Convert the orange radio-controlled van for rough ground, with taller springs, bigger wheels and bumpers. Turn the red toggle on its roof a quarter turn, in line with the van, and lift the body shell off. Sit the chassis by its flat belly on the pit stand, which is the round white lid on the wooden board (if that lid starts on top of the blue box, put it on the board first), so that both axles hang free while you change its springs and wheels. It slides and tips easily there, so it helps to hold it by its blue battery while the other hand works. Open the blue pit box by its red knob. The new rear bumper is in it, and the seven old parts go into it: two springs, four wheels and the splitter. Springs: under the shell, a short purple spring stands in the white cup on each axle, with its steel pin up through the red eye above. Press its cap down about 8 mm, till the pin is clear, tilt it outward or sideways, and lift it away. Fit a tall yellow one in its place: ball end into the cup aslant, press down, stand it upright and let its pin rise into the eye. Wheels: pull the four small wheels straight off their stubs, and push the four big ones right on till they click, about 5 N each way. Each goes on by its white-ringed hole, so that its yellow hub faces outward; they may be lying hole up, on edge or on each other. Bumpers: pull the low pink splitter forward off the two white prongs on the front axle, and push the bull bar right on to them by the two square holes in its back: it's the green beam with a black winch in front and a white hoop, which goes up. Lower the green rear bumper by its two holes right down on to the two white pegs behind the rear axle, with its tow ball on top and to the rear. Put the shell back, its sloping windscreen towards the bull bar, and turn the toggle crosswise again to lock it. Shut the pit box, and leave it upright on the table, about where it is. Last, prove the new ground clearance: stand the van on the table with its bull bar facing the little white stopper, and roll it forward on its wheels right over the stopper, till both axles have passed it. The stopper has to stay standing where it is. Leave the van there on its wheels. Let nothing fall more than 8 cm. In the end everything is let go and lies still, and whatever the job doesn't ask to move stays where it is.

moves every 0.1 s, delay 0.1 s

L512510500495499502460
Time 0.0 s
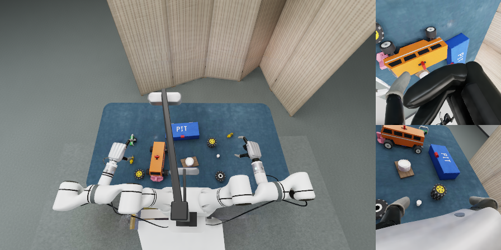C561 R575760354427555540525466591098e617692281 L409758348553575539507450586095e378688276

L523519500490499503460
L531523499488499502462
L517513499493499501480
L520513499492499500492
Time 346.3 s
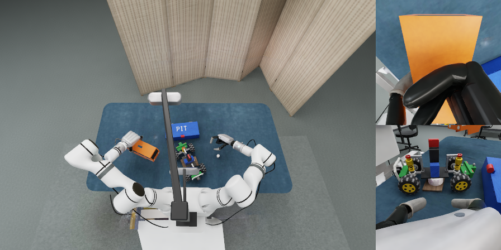C561 R541792368417542463459500591042e594712322 L415770360515599493544500590077e398664311

L521492501500504500490
L527490501500506500490
L536487503501508500490
L522492502501505500490
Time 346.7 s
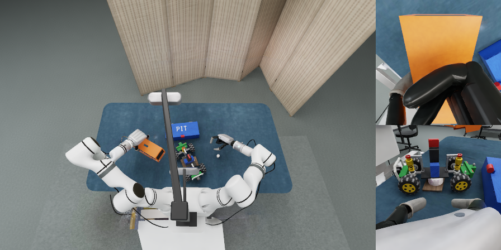C561 R541792368417542463459500591042e594712322 L425766361514599491551500586077e402660312

L522492502500504499490
L527490502500506500490
L536486502501508500490
L521491501500505500490
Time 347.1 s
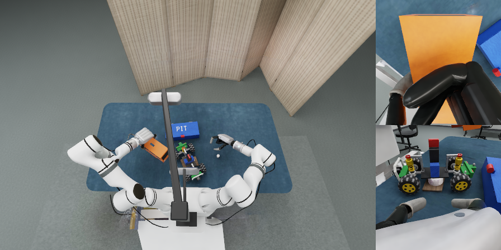C561 R541792368417542463459500591042e594712322 L436763361513599491559500581077e406656312

L522493501500505500490
L528492501500506500490
L537489500500508499490
L521493500500504500490
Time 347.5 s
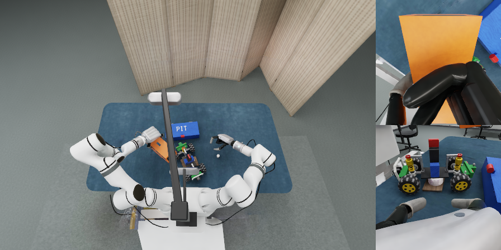C561 R541792368417542463459500591042e594712322 L447759362513599489566500576077e410653313

L522496499500504500490
L529496497500506500490
L539495495500509499490
L523498497500505500490
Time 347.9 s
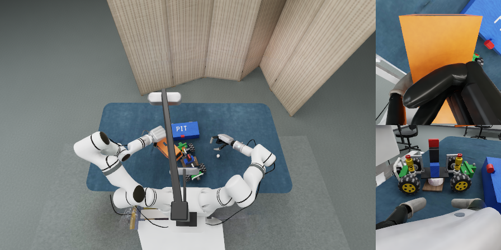C561 R541792368417542463459500591042e594712322 L458757361512599488571500570077e414652314

L522500495500505500490
L529501492500506500490e508503507
L538500490500508499490
L524500494499505499490
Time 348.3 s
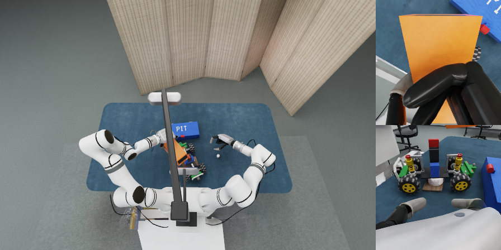C561 R541792368417542463459500591042e594712322 L469757359510599488577500563077e418652317

L523502493499505500490
L529503492500506500490
L537503488500508499490
L523502493500505499490
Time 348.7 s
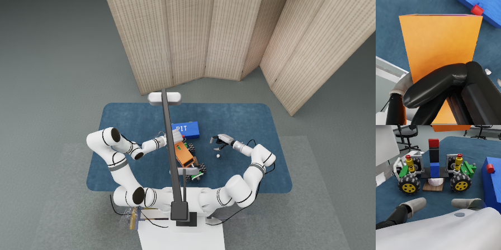C561 R541792368417542463459500591042e594712322 L480758356509599487582500557077e423653321

L523503493500505500490
L529505493500506500490
L537505489500508499490
L522517494500505499490
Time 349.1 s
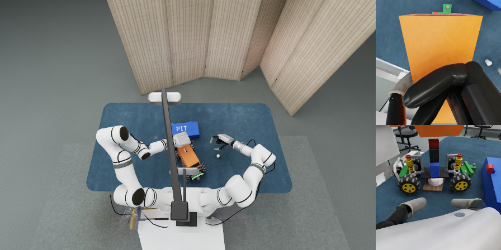C561 R541792368417542463459500591042e594712322 L491760352508599486587500549077e430655325

L509525498
L500527500
L500518501
L500514501
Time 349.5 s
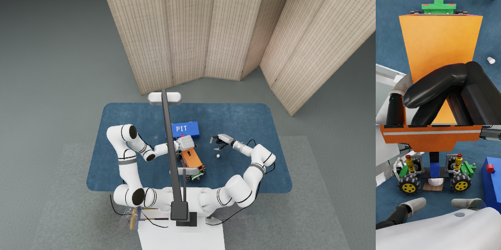C561 R541792368417542463459500591042e594712322 L496768351508599485589500546077e434663330

L499513501
L499512501
L499510501
L499508502
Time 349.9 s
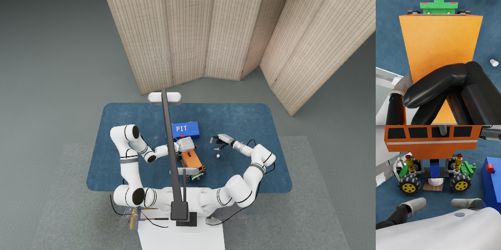C561 R541792368417542463459500591042e594712322 L496773351508599485589499546078e435668333

L499508501
L500508501
L499508501
L499505501
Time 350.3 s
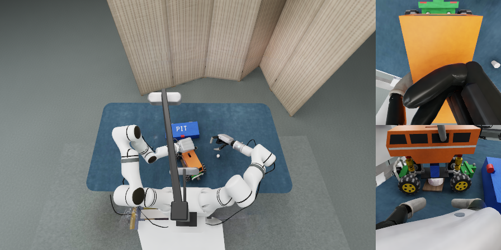C561 R541792368417542463459500591042e594712322 L496776351508599485589499546078e436671334

L499502501
hold
hold
hold
L499506502500499500508
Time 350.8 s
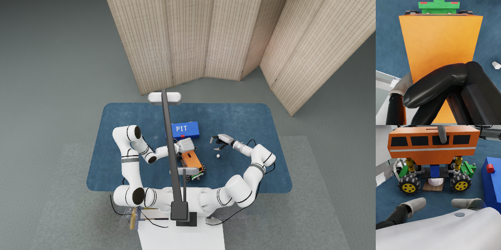C561 R541792368417542463459500591042e594712322 L496777351508599486589500546078e436673334

L498510502
L497512500
L499510500
L500509500
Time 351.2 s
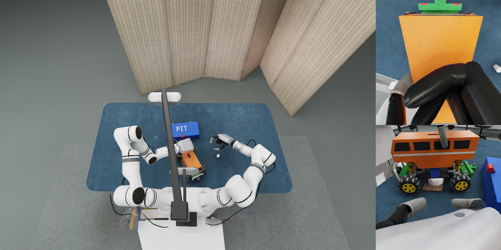C561 R541792368417542463459500591042e594712322 L495781352508599485588500547078e436676335

L500508501
L499507500
L500507500
L500506500
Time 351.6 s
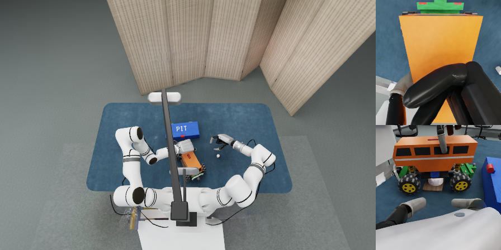C561 R541792368417542463459500591042e594712322 L495784352508599485588500547078e436679336

L500504500
hold
hold
hold
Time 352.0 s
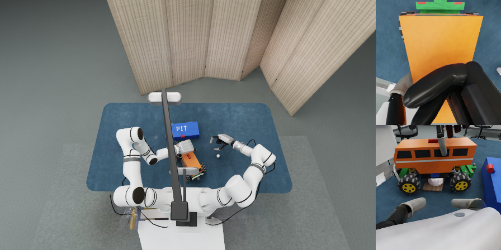C561 R541792368417542463459500591042e594712322 L495785352508599485588500547078e436681336

hold
L500503500500501500490
L500506500
L499508500
L499508499
L499506499
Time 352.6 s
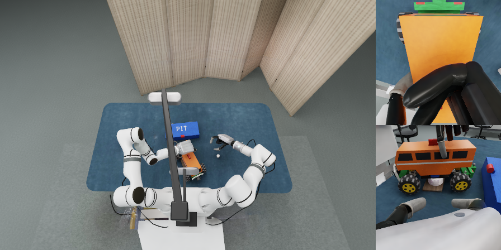C561 R541792368417542463459500591042e594712322 L495787352508599486589499546078e436683337

L500503499500500500523
L500501500500500500523
L500500500500499500511
L500500500500499500505
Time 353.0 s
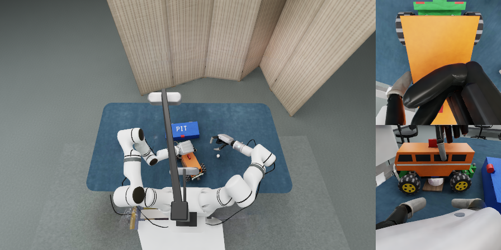C561 R541792368417542463459500591042e594712322 L495788352508599486589499546087e436684337

hold
hold
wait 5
L500485499501504500500
L501469498503508500500
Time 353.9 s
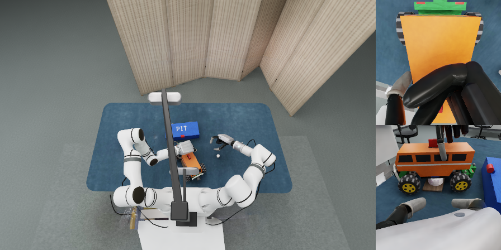C561 R541792368417542463459500591042e594712322 L495788352508599486588499547088e436684337

L500475500507513499500
L499491497508517499500
L496498496508517499500
L497497498509517498500
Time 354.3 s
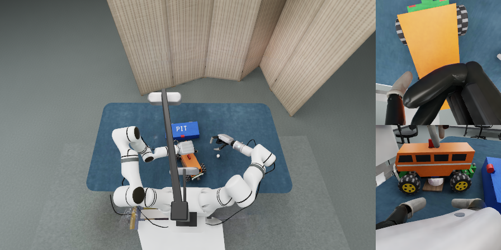C561 R541792368417542463459500591042e594712322 L496780349508599492596495527088e433677335

L498497498509517498460
L498497497508518499460
L499497496507518500485
L499497497508518500500
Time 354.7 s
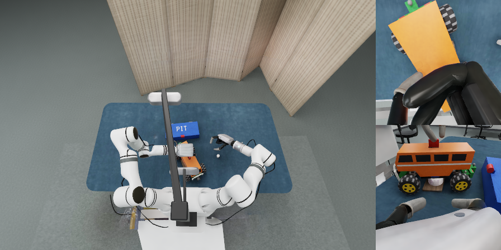C561 R541792368417542463459500591042e594712322 L496779348509600501600491501052e432678335

L501496497507519500500
L501496497506519501500
L502494498506520503500
L502494497505520504500
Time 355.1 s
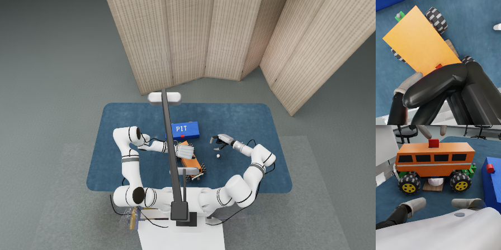C561 R541792368417542463459500591042e594712322 L496777346509599508596493474052e435677336

L502495499504519505500
L502497499503519506500
L502498500503520506500
L502499500503520507500
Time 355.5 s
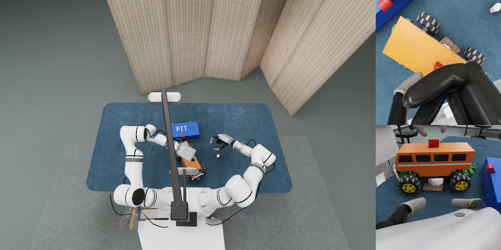C561 R541792368417542463459500591042e594712322 L497775346504599510586501449052e444676336

L501501500503519507500
L502502500503519506500
L501503500503519507500
L502503501502519507500
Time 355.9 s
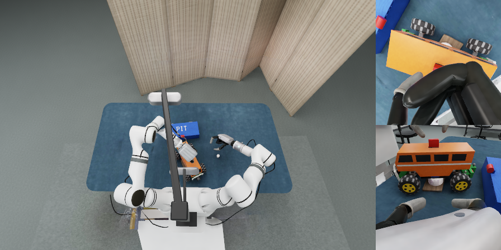C561 R541792368417542463459500591042e594712322 L498776346498599513569511428052e453679335

L502503501502520507500
L501504501502520507500
L500502500501512504500
L499501499501504501500
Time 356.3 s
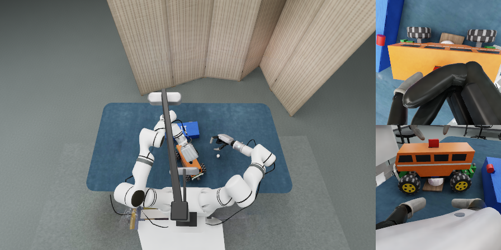C561 R541792368417542463459500591042e594712322 L499777346492598516549518415052e460688335

L497501500
L498500502
L499499502
L498500501
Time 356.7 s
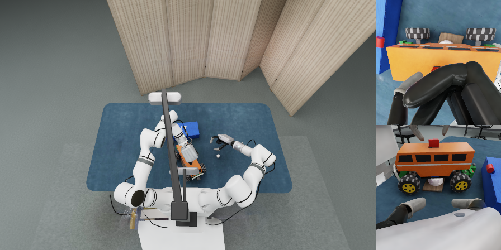C561 R541792368417542463459500591042e594712322 L499777346492598517546518413052e461689335

hold
hold
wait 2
L500505501
L500508500
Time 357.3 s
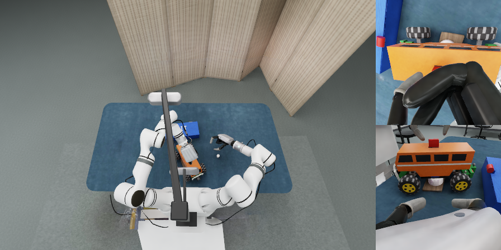C561 R541792368417542463459500591042e594712322 L499777346492598517546519413052e461689335

L500510498
L500509499
L500509500
L499509499
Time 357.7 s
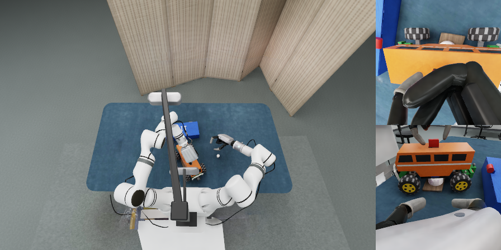C561 R541792368417542463459500591042e594712322 L499780346492598518546519413052e461692335

L499508498
L500505499
L500503499500500500460
L500503500500500500460
